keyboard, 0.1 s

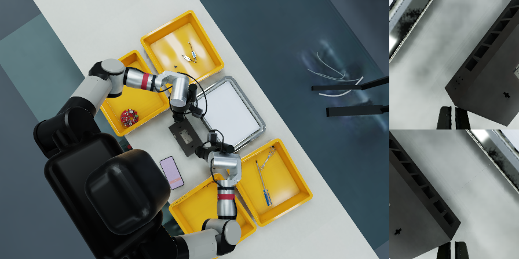R 43 1176 -66, -31 94 11, 93 32 -16, 0. L -69 1176 112, -4 94 -34, -27 -33 -91, 0. Camera 1221, 0 100 3, 100 0 0

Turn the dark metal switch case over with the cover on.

R> d1 r9 s1 i2 l3 L> d1 r9 s2 i2 l3
